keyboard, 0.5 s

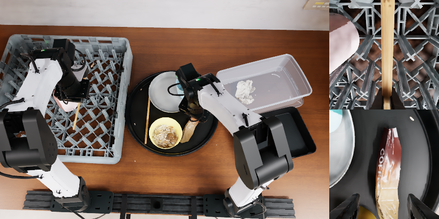R 101 826 349, 6 99 13, 87 2 -50, 49. L -302 784 384, -2 100 1, 100 2 -4, 7. Camera 912, -1 92 40, 100 1 0

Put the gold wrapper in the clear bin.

R> f3 x1 L> f2 x7
